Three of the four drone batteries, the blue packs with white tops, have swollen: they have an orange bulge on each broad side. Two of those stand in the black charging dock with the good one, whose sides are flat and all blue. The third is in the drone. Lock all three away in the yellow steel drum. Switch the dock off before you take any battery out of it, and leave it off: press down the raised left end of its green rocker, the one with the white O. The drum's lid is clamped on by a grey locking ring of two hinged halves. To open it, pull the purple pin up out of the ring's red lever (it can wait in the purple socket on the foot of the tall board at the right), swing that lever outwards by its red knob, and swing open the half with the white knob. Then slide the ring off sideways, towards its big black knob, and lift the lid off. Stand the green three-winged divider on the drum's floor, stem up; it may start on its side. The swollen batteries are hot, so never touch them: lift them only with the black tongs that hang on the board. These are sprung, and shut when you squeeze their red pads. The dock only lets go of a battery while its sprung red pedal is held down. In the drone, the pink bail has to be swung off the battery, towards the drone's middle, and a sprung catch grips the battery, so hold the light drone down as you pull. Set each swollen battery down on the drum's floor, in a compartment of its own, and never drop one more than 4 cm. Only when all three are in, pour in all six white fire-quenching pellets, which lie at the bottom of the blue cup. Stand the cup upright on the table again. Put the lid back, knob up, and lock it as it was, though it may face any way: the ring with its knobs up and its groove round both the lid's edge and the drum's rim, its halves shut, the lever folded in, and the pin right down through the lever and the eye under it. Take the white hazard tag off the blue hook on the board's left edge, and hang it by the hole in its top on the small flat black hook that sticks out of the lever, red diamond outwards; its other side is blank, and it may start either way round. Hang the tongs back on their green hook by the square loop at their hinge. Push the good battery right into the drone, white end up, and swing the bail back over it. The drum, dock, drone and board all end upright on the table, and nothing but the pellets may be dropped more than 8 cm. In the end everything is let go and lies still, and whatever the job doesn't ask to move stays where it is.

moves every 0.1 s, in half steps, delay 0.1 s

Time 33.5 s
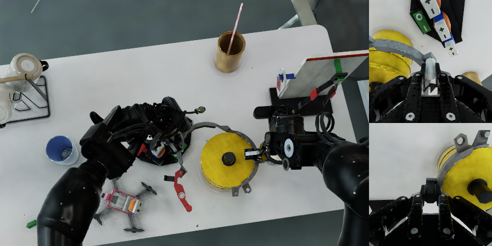C574 R556768299500600507400501494023e569649269 L500768318538591518544500410017e453676259

L501500506
hold
hold
L500498502500500500523
L500498502500500500523
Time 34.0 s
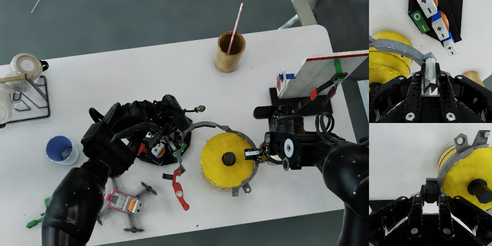C574 R556768299500600507400501494023e569649269 L500768318538591518543500410019e454677259

L500500502500500500518
hold
L500476500
L498450500
L486438496499490496500
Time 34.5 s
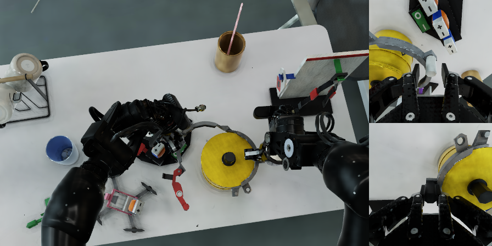C574 R556768299500600507400501494023e569649269 L500765318538591517542500409039e453676259

L473444488495482493500
R516500500 L454468481489474492500e427474487
R534500501 L446486480487468490500e417492484
R546500501 L439502473486464488500
R544498500 L439502471486466488500
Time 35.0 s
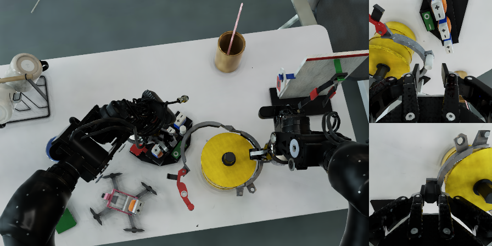C574 R560768300500600508400501494023e571648268 L493756314541589519560489420039e439667256

R526488500 L441500471486466488500
R508476499 L443500474485466490500
R500452502 L443500472485466490500
R504436503 L443500472486466488500
R503428505 L443500472486466488500
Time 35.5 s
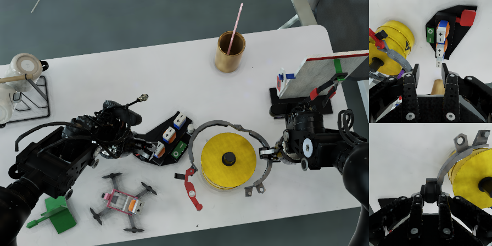C574 R565761299500600506400500494023e575644266 L480756306544587520579473444039e423666249

R501428504 L443500474487466490500
R519444493 L445498474487466490500
R539458483e549470467 L445500474488466488500
R555478471e561482470 L443500474488466488500
R557492470 L443502472486464488500
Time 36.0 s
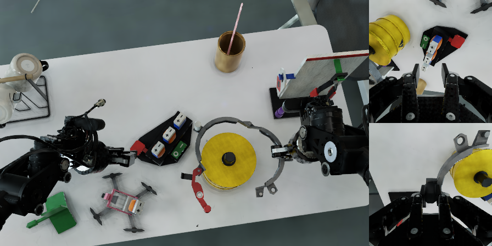C574 R570748296501600507400501494023e582635257 L467756299547585523587459474039e411665240

R557498468 L445500472486464488500
R555498469 L443500472485466490500
R559498470 L443500472487466490500
R559498472 L445500472487466490500
R558498476 L445502472488466488500
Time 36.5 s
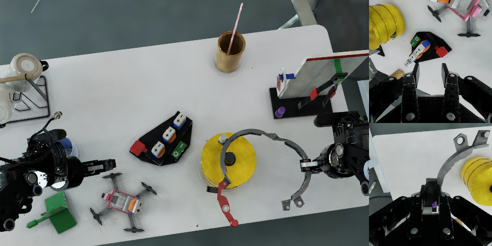C574 R586747288501600507400501494023e595633250 L454756292548583527585448508039e403664229

R560498478 L445500474488466488500
R563500483 L443502472485466490500
R563500487 L445500472485466490500
R563500495 L446502470486466488500
R565500499e545522470 L446502470488466488500
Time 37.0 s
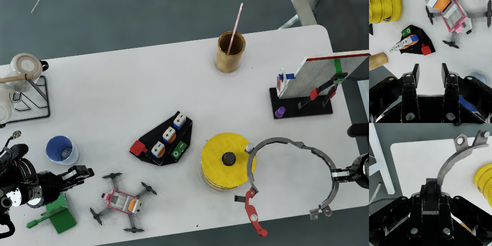C574 R603748283501600507400501493023e607635242 L441756285548582531572443540039e398663218

R566510503e539526483 L446504470487466490500
R561520509 L446506470487466490500
R557534510 L447508472485466490500
R553542514 L447512472486466488500
R540552516 L447514474488466488500
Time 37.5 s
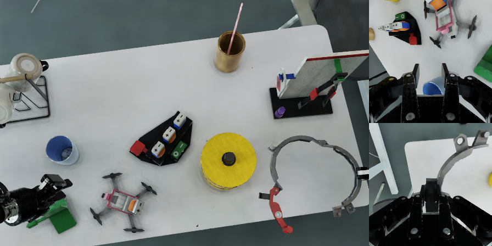C574 R618752286500600508400500493023e615642241 L429757278546581536549443566039e395662209

R530560518 L445518472487466490500
R520564519 L448522470485466490500
R514566518 L450524471485466490500
R510566518 L451528473485468490500
R507566519 L451530473485468490500
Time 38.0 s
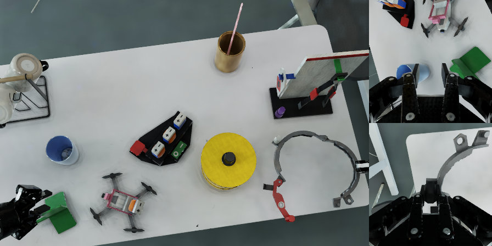C574 R623767292499600508400500495023e613653252 L416762272543581539520449584039e394663204

R505566521 L453534473485466490500
R505566521 L457536474485466490500
R505562519 L459538474485468490500
R504560517 L461538474487470490500
R502552512 L465534475487474490500
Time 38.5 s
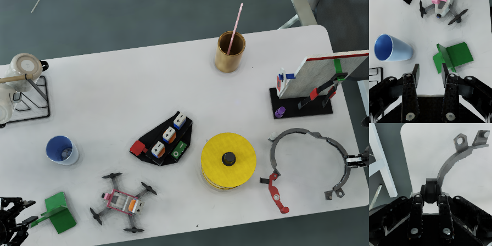C574 R623783298500600508400500495023e608668262 L405770266539582542488459590039e394666205

R503544510 L469532477487476492500
R503536508 L474526482491480495500
R501530504 L478522485493484495500
R500524500 L482518487493486495500
R500522500 L485516490494488497500
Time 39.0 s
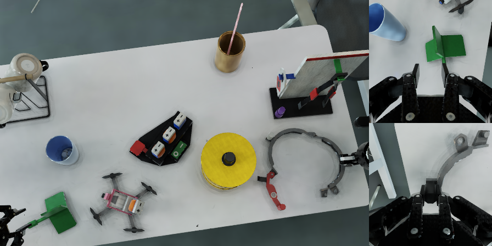C574 R624793301500600507400501494023e605678265 L398777262536583543467469589039e393669208

R500518500 L487514492496492497500
R500516500 L487512492496492497500
R500514500 L489510492496492497500e499510494
R500514500 L489510492496492497500
R500514502 L484512488496490499500
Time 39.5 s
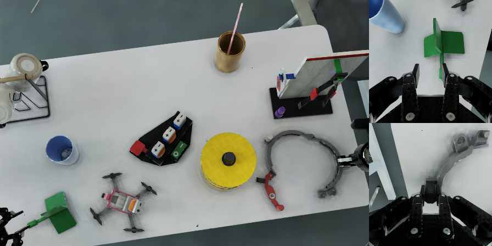C574 R624797300500600507400501494023e604683265 L396779261536583543459473587039e393672208

R500514502 L487512490496492499500
R500508500 L492506497
L496504497
hold
hold
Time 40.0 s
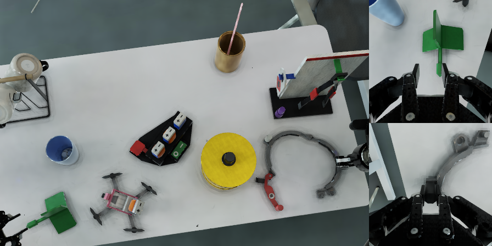C574 R624799301500600507400500495023e604685265 L394781259534584543455475586039e393673208

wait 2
R502500500500500500525 L500518498
R502500500500500500526 L503538494
R500500500500500500521 L505546493
R500500500500500500505 L503546494
R500474500 L502540498
R500448500 L502536498
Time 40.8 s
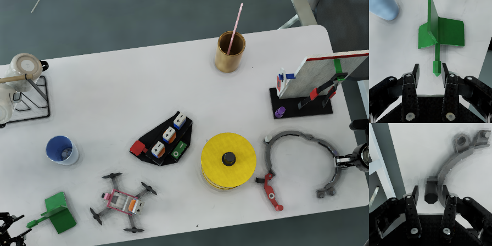C574 R624798300500600507400500494047e604684265 L393790259534584543455474586039e394680212

R483436506504498501500 L502528498
R463438505508496503500 L502524498
R471462504506496503500 L502512500
R467470503506496503500 L502510500
R451468501508492503500 L500512502
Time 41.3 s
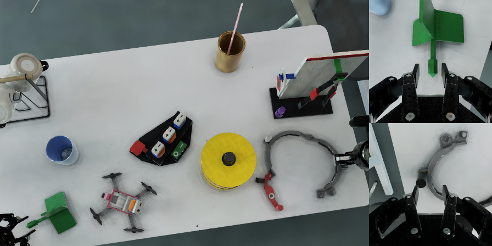C574 R618786300499600510400500491047e606670264 L394796259534584542455475586039e395686214

R435464503510490503500 L502514500
R437464501510490503500e513458480 L502514500e501518492
R435464501511490506500e515464478 L500514500e501520490
R437462501511492506500 L497518493
R437464499510492503500 L501512494
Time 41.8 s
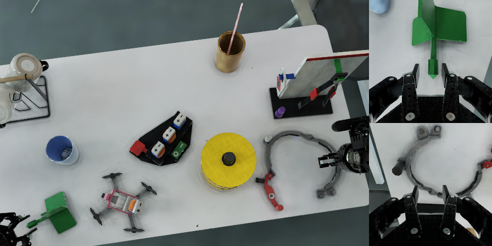C574 R603778300495598518402499482047e607659260 L394799259534584543455474585039e396689213

R437464501510492503500 L502504500
R435464501509490505500
R435462503511490506500
R437464501510490503500
R435464501510490503500
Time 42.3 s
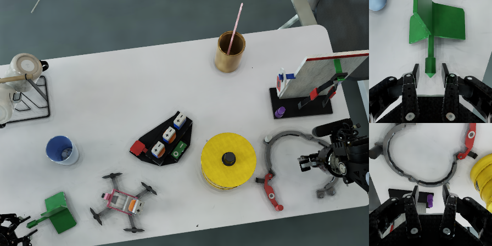C574 R587769300491596526404498474047e607652258 L394800259534584543455475586039e396691213

R435464501510490503500e501484492
R436464499510490503500e501486492
R437466499509490505500
R436466499509490505500
R434468499510490503500
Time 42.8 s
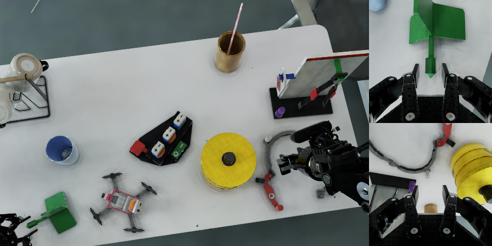C574 R570761300485593533406497465047e605648256 L394800259534584543455475586039e396691213

R434470499510490503500 Le498502488
R432476498510490503500 Le498502488
R432480498510490503500 L495502491
R432488498508488503500
R434492499508490501500 L501496506
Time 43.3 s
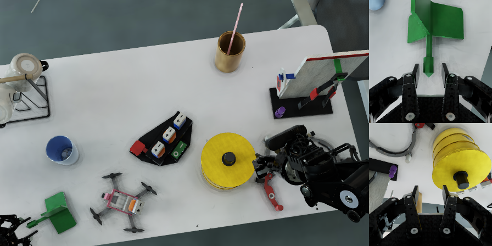C574 R553754300479589539410498457047e600646259 L394800258534584542455475586039e396691212

R444500496508492501500 L499498504
R452506493506492501500
R464508495504494501500
R468508495502494502500
R474506496502496500500
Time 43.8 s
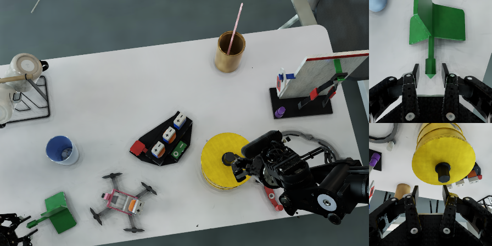C574 R540754300475587543413499451047e591647264 L394800259534584543455475586039e396691212

R478504501504498501500
R482506499
R486506498502498500500e471494506
R492502501e473488502
R490500501
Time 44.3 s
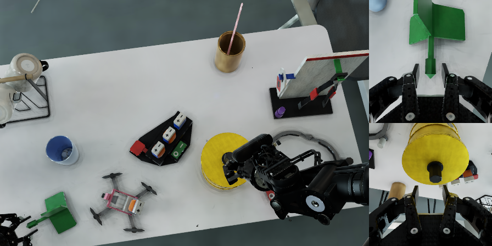C574 R536756299474586544414500449047e586648266 L394800259534584543455475586039e396691212

R488502502502498500500
R486502502
R486504500502498500500 Le497504490
R492502501 Le497504490
Re488494500 L499502496
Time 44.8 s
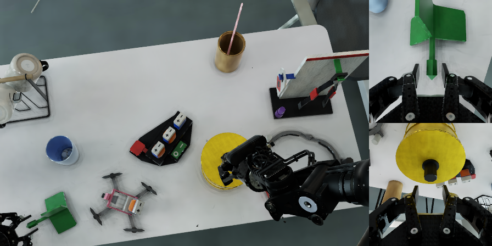C574 R533756299473585545415500448047e583648267 L394800259534584543455475586039e395691211

Re490494499 L500500500
L501496506
L501498504
hold
hold
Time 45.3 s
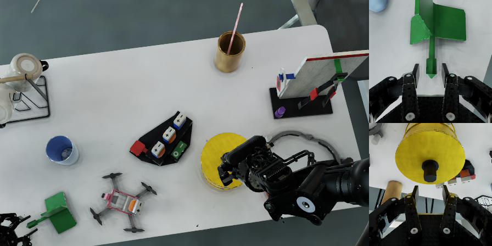C574 R533756299473585545415501448047e581647267 L394800259534584543455474586039e395691211

hold
hold
hold
R500514500
R498526502
R498532498
